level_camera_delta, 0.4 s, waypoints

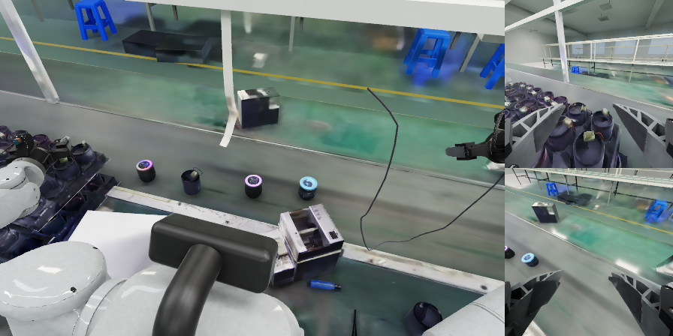R 537 489 593, -17 64 75, 97 0 23, 78. L -586 539 695, -21 17 96, 98 0 22, 78. Camera 774, 0 68 73, 100 0 0

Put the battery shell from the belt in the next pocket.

R500500500500500500501 L560518530490504498501
